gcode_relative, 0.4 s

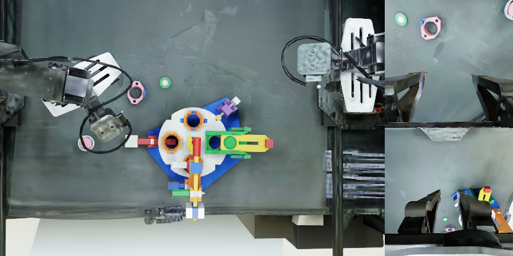R -6 -294 241, 0 9 -100, -100 2 0, 28. L -5 169 162, 17 -2 -99, -55 83 -11, 62. Camera -122 0 852, 3 -6 -100, 0 -100 6

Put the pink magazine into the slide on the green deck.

T1 G91 G1 X0.0 Y0.0 Z0.0 A0.0 B0.0 C0.0 S28.4
T2 G91 G1 X-5.5 Y-27.1 Z-28.5 A3.5 B-2.0 C-14.6 S63.2
